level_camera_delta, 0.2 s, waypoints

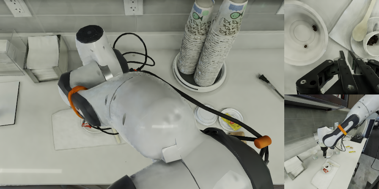R -140 796 405, 0 100 2, -70 1 -71, 15. Camera 893, -1 89 45, 100 1 0

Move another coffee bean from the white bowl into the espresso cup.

R525505538498490499501
